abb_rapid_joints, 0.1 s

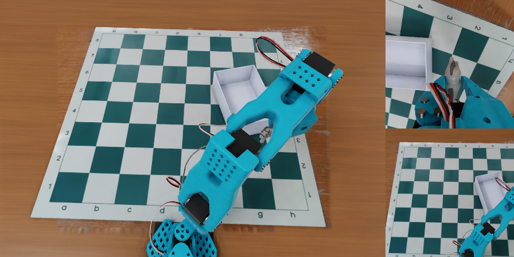R joints 41 18 -26 99 65, 175 -142 93, 4 3 -100, -93 -36 -5, 20. Camera -82 -14 476, 54 3 -84, 7 -100 2
MoveAbsJ [40.5,18.5,-25.8,98.6,64.7], vmax, fine, tool0;
g_MoveTo 19.8;

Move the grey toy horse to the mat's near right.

MoveAbsJ [44.8,25.7,-31.5,99.0,74.5], vmax, fine, tool0;
g_MoveTo 15.5;
